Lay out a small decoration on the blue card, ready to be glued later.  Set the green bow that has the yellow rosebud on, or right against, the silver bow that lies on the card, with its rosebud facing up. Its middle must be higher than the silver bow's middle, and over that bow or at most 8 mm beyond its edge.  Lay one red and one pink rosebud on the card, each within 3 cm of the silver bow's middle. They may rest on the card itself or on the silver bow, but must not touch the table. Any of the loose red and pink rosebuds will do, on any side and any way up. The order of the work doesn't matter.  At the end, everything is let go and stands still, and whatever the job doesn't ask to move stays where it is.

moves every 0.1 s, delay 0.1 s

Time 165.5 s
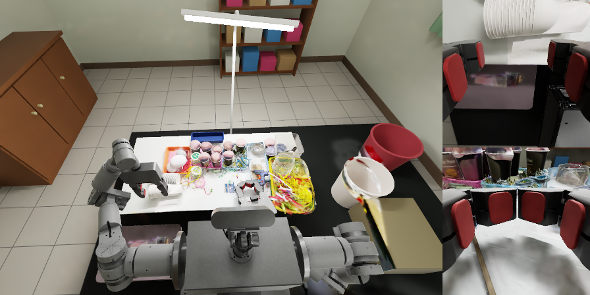C552 R534784405475524594597500526001e625762272 L403761374502600503600498503106e366699340

R498497504496494497500
R496494507492487494500
R494494507490485494500
R493494506490485494500
R492494504490484493540
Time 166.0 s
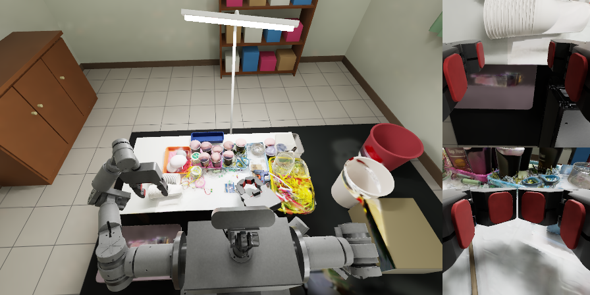C552 R531782408460539583589495545001e635760289 L403761374502600503600498503106e366699340

R490494503490484493540e518486555
R490494502491485494540e510485550
R489493500491485495540
R490495499490484494540
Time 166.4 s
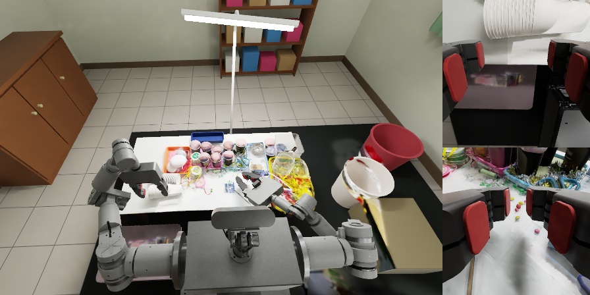C552 R527780408448554566576494565079e640754313 L403761374502600503600498503106e366699340

R489495498490484493529
R488495497491485493518e489478545
R489496497491486494500e486479539
R492497497495491497500
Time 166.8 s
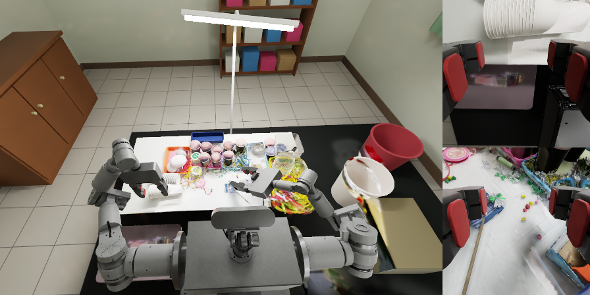C552 R524779408443568545559496581106e637744332 L403761374502600503600498503106e366699340

R493498498496492497500
R492500497494490496500
R493498497494490496500
R494499497494491496500
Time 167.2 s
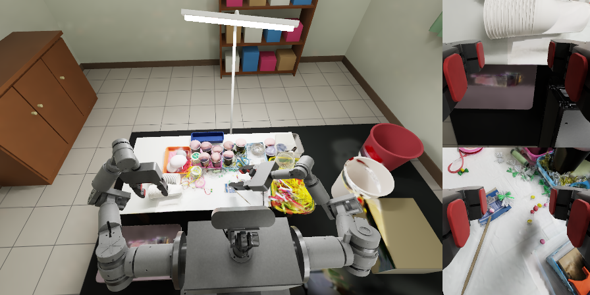C552 R521778408441574533548499588106e631738341 L403761374502600503600498503106e366699340

R494500497495492496500e476490516
R494500497496492497500e474493512
R494500497496493497500
R496501498496494497500
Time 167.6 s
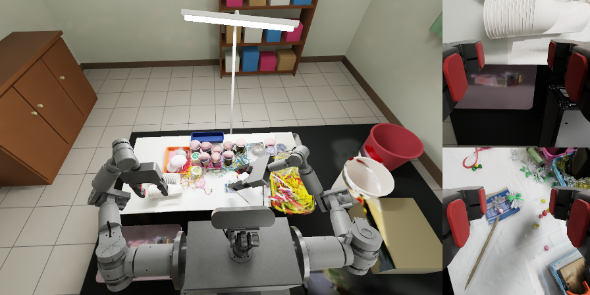C552 R518779405443579520537504593106e623733348 L403761374502600503600498503106e366699340

R496501499496494498500
R497501499497495498500e479494507
R497501498498495498500e477496504
R496501498497495498500
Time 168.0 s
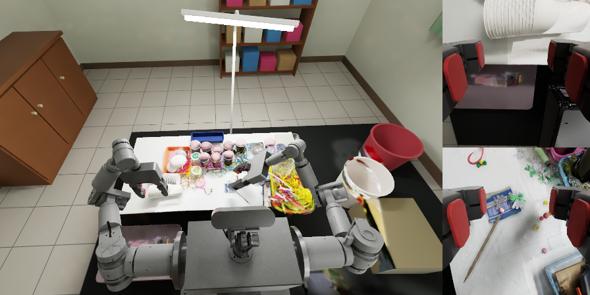C552 R516778405443582512529507595106e617728352 L403761374502600503600498503106e366699340

R497502499497496498500
R498500499499497499500
R499500499499498499500e486497501
R499502499498497498500e482496502
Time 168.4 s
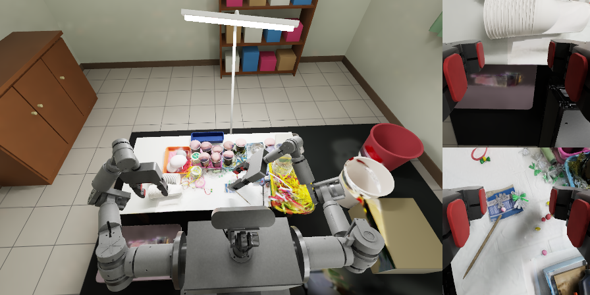C552 R516779405445584507525509596106e612725354 L403761374502600503600498503106e366699340

R498503499498497498500
R499502500498497499500
R499501500498497499500
R499502499498497498500e485493502
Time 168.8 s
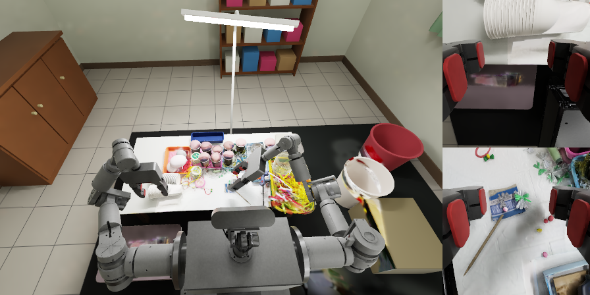C552 R516780405447585502522511597106e606722355 L403761374502600503600498503106e366699340

R499502499498497498500e480494500
R499502499498497499500
R498502499498497499500
R499503499498497498500
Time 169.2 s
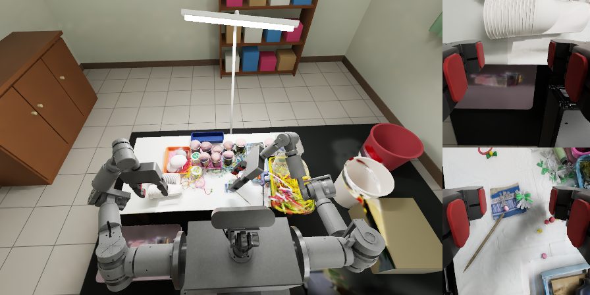C552 R515781404449586497517514598106e599719355 L403761374502600503600498503106e366699340

R500502499
hold
hold
hold
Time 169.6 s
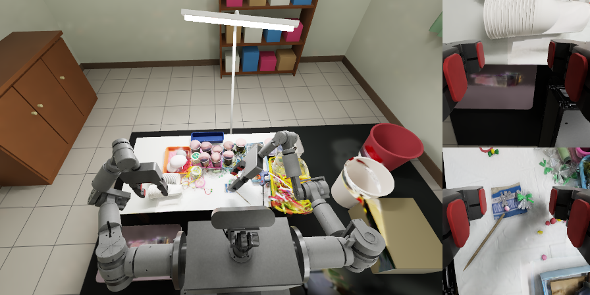C552 R515781404450587495515514598106e593718354 L403761374502600503600498503106e366699340

hold
R503504499501501500500
R507509498501502501500
R506509498
R503508498
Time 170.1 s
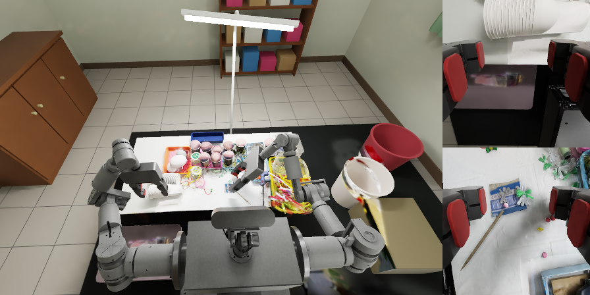C552 R517784404450586497517514598106e594721352 L403761374502600503600498503106e366699340

R502505499
R501502500
R503501499
R505500498e496501498
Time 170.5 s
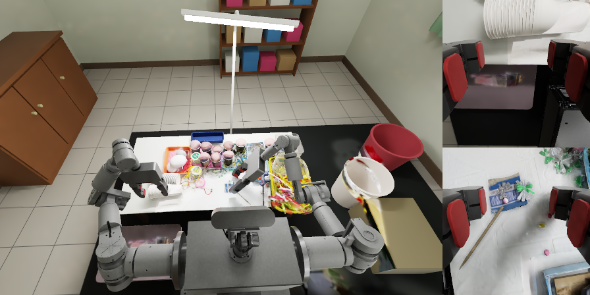C552 R518785403449586497517513598106e595723352 L403761374502600503600498503106e366699340

R505500498e496501498
R506501499
R506501498
R506501498
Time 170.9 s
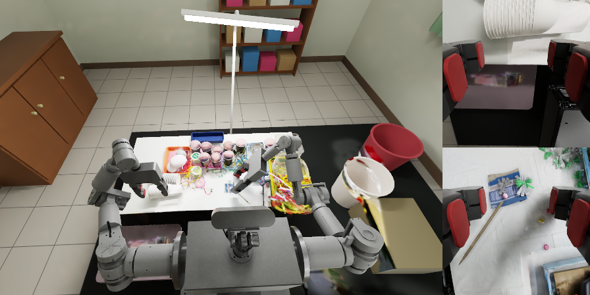C552 R520785403450586497517513598106e595724351 L403761374502600503600498503106e366699340

R506500498
R506500498
R506501499
R505501499
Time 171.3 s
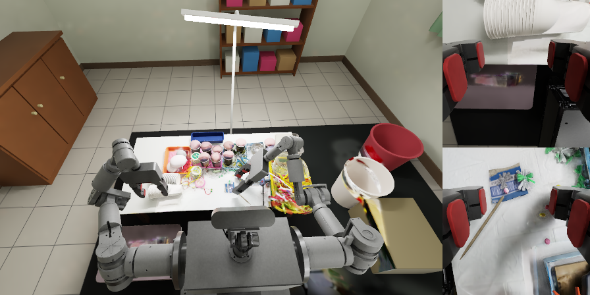C552 R523786402450586497517514598106e596725350 L403761374502600503600498503106e366699340

R503500499
R503500499e495500499
R504500499e495500498
R503501500
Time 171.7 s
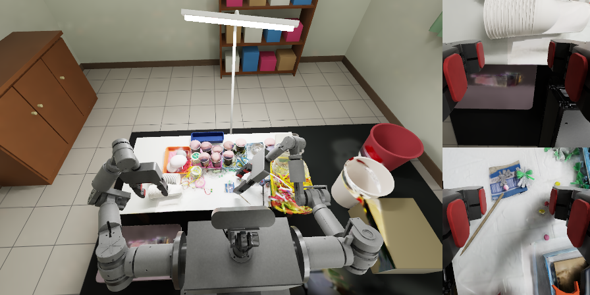C552 R525786402450586497517514598106e596726350 L403761374502600503600498503106e366699340

R498498500
R495495501
R494493502
R494492502
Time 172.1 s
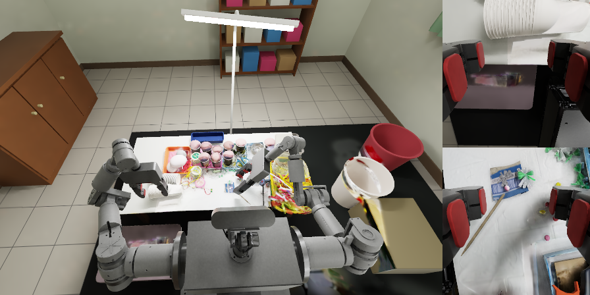C552 R523784402449586497517514598106e595725350 L403761374502600503600498503106e366699340

R496495501
hold
hold
hold
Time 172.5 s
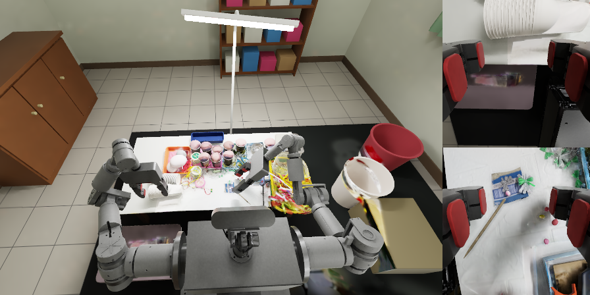C552 R522782402449586497517514598106e594725350 L403761374502600503600498503106e366699340

R498499503500508500500
R496497504500515501500
R495498504500516501500
R495499504500516500500
R495499505500516500500
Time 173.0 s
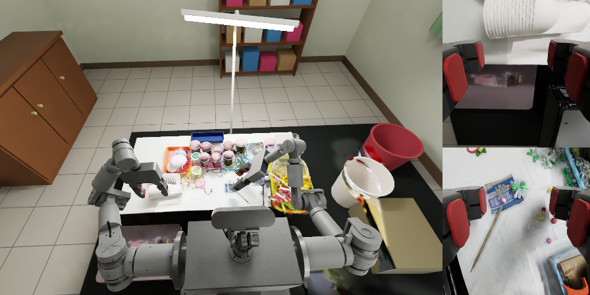C552 R520781405449585509539514591106e591730345 L403761374502600503600498503106e366699340

R496500506500516500500
R497500506500517500500
R496500506500517500500
R496500507500516500500e496508491
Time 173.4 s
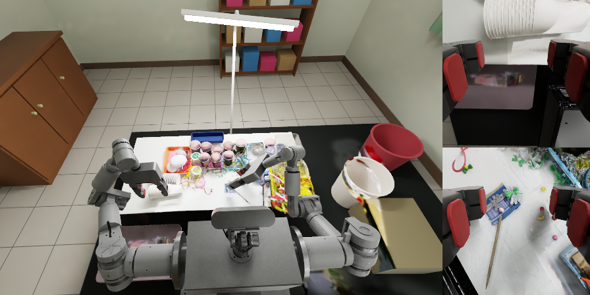C552 R518781407453585521561514578106e587735339 L403761374502600503600498503106e366699340

R497500508500516500500e498507493
R498501508500515500500
R499501507500514500500
R499501505500510500500
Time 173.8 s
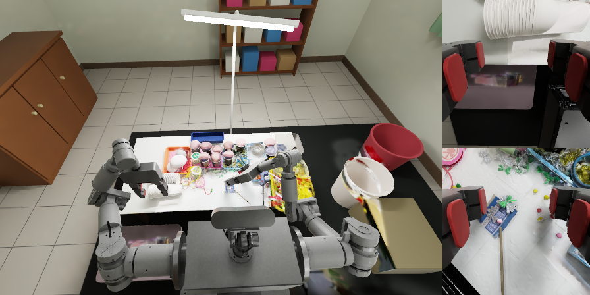C552 R517781410459585531577514562106e585738336 L403761374502600503600498503106e366699340

R499501504500509500500e503502500
R500500505500509500500e506502502
R500501505500508500500
R500501505500507500500
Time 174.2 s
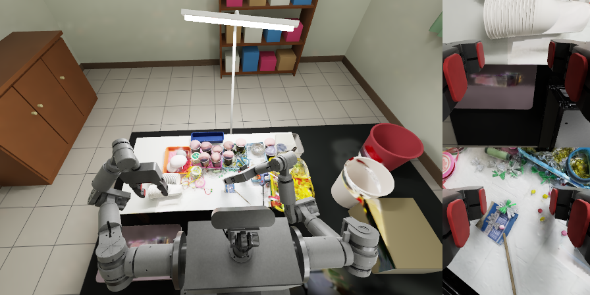C552 R517781412463585536584515552106e584738335 L403761374502600503600498503106e366699340

R500501504500506500500
R500500504500506500500e504500503
R500500503500506500500e507499505
R500500503501505500500
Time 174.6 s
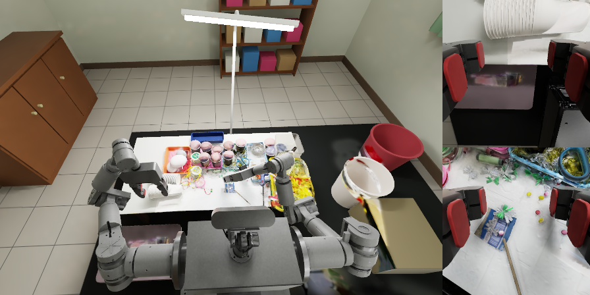C552 R517781413466585540589515544106e583738335 L403761374502600503600498503106e366699340

R500501503501505500500
R500500503500504500500
R500500502500503500500e505497506
R500501501500503500500e506498507
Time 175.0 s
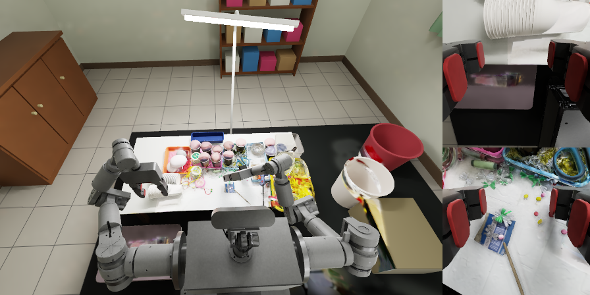C552 R517781414469585542591515538106e584738335 L403761374502600503600498503106e366699340

R501500502500503500500
R501500503500504500500
R500501502500504499500
R500501502500503499500
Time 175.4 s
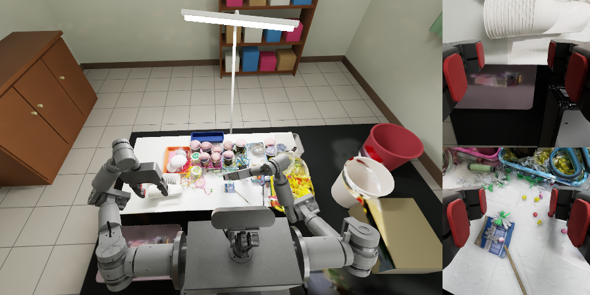C552 R518782416472585544593514533106e585738336 L403761374502600503600498503106e366699340

R500500502500503500500e504498505
R500500502500504500500e505498506
R500500503500504500500
R500500503500504500500
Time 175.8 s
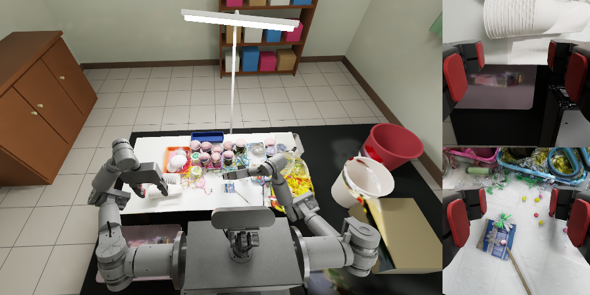C552 R517782416474585545595514528106e584737337 L403761374502600503600498503106e366699340

hold
hold
hold
hold
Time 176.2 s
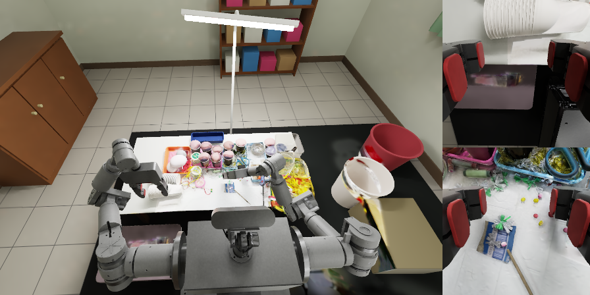C552 R517782417475585546595514526106e584737337 L403761374502600503600498503106e366699340

R499504501500499501500
R498507501
R500508500
R501508499
R501505497
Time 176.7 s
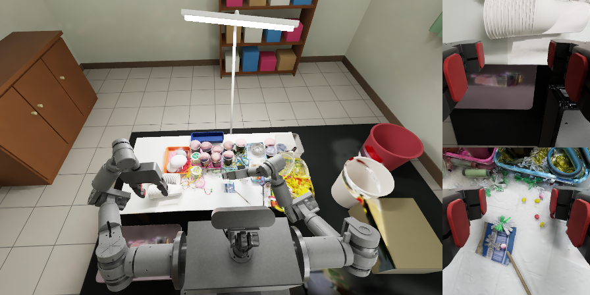C552 R517785417474585546595515526106e585738336 L403761374502600503600498503106e366699340

R500501495e507502502
R501500495e507501503
R501500495500502500500
R501500494500503500500
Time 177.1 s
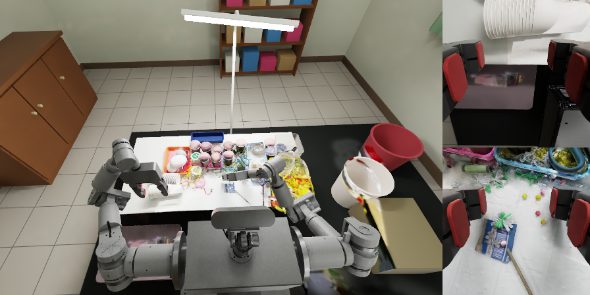C552 R517785415474585546595515526106e586739336 L403761374502600503600498503106e366699340

R501500493500502500500
R501501493500503500500
R501501494500505500500
R500500494500505500500e500499502
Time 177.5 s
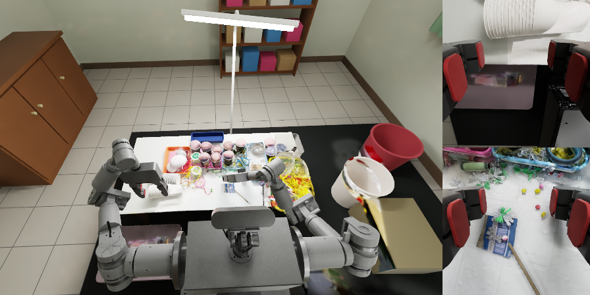C552 R517785413476585547597515521106e586740335 L403761374502600503600498503106e366699340

R500500494500505500500e501498504
R500500494500503500500
R500500494500502500500
R500500494
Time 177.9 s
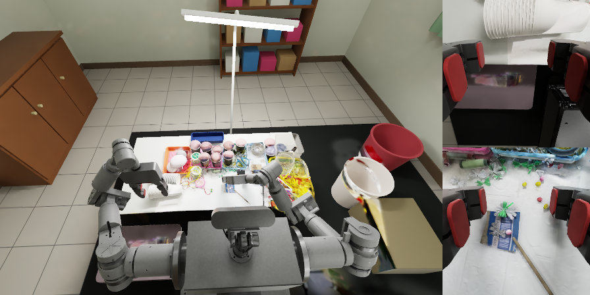C552 R517785410479585549598516516106e585740335 L403761374502600503600498503106e366699340

R500500494
R500500495
R500500495e504499504
R500500496e505498505
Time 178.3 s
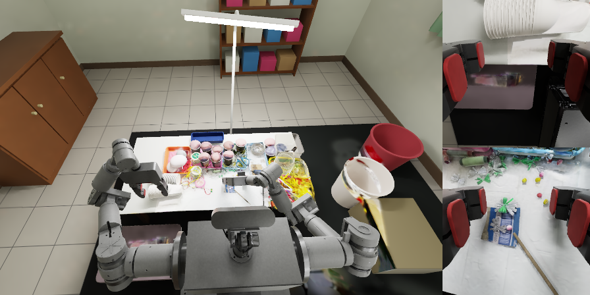C552 R517785407479585549598516515106e585740334 L403761374502600503600498503106e366699340

R500500497
R501496499501498500500
R501493500502496500500
R500489504503496500500
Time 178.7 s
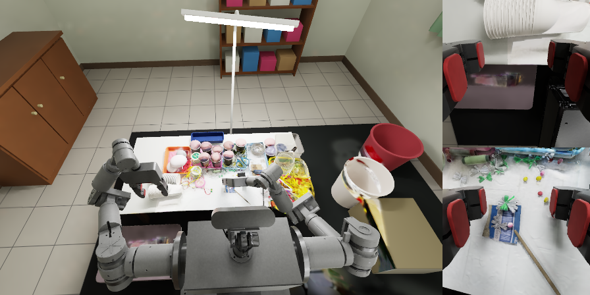C552 R517784407477584550597515519106e587741335 L403761374502600503600498503106e366699340

R497486506504496500500
R503492507508498500500
R510499507510500500500
R513503507510500499500
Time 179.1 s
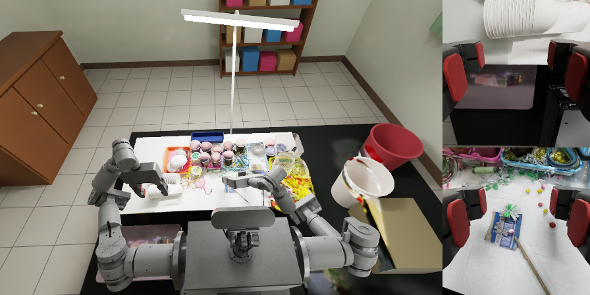C552 R518780409475578557596514524106e591743334 L403761374502600503600498503106e366699340

R508502504506500499500
R508502502509501500460
R512502503514501500460e531521480
R509503501509500500482e522512489
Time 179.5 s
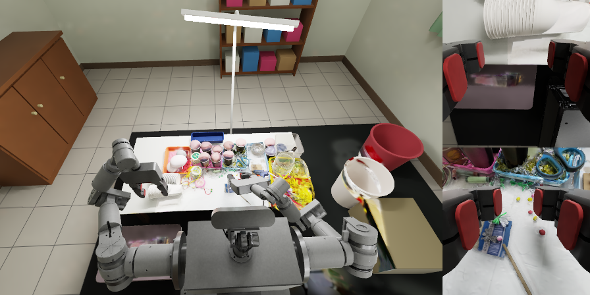C552 R522781411475568568596510525059e600750328 L403761374502600503600498503106e366699340

R508504499509500500485
R512503500514501500515
R508502499509501499500
R507503498509500499508
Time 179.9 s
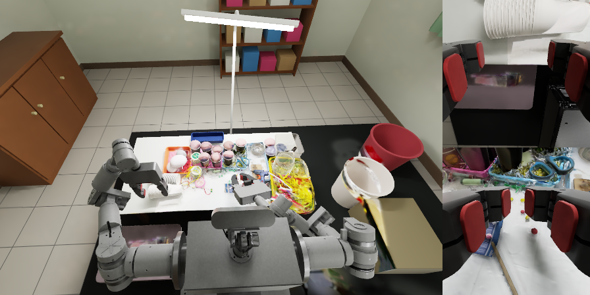C552 R526783410476559577597506525036e611756320 L403761374502600503600498503106e366699340

R509502498513500500509
R508503497509501500500
R506503495507501500500e512509471
R506501495509500500509e512510465
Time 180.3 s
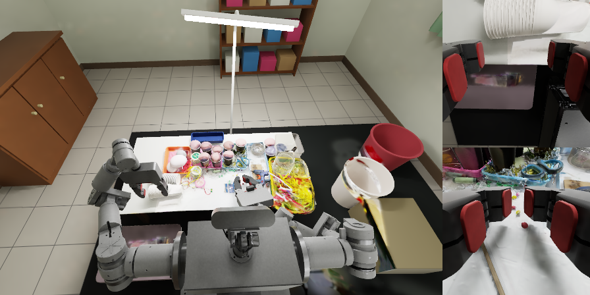C552 R529782410476545586597503525043e619760311 L403761374502600503600498503106e366699340

R506503495508500499506
R505502496507500500500
R504501496505500500500e505505470
R504501495503500500511e499505467
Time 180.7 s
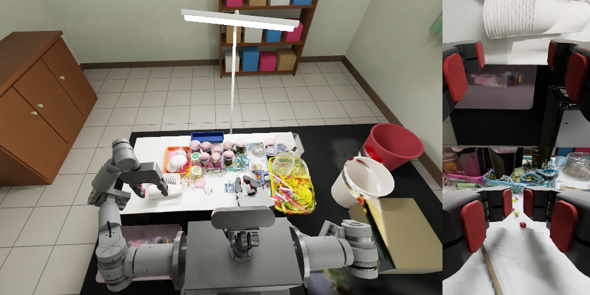C552 R530783407475537590597501526046e624762301 L403761374502600503600498503106e366699340

R503502495
R501502495
R502501496501501500505e497502480
R502501497502501500511e496502475
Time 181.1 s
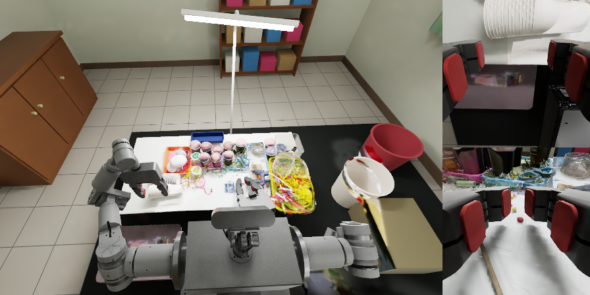C552 R532784406476535590597501526048e624763293 L403761374502600503600498503106e366699340

R502501497
R501501497
R501501498501500500508e499500485
R501501498501500500509e497500482
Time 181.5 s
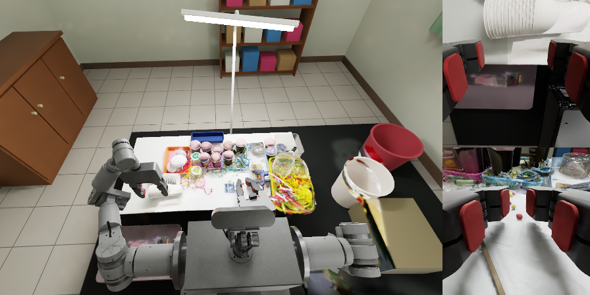C552 R532784404476534591597501526048e624764286 L403761374502600503600498503106e366699340

R501501498
R500501498
R500501498500500500510
R500500498500500500506e497499488
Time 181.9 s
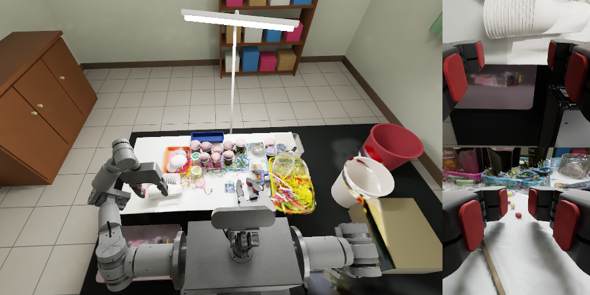C552 R533785404476534591597500525048e624764282 L403761374502600503600498503106e366699340

R501500498e497499486
R501501497
R500501497500500500512
R500501498
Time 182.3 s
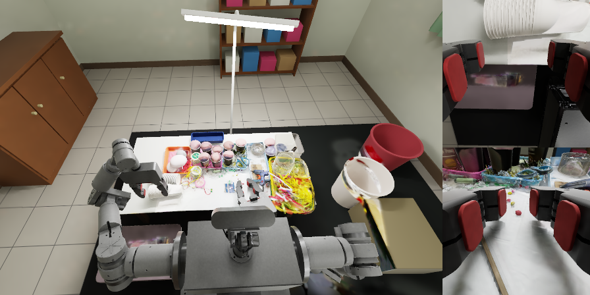C552 R533785403476534591597500525047e623764278 L403761374502600503600498503106e366699340

R501500498
R501500498500500500506e498499491
R500501499500500500512e498499492
hold
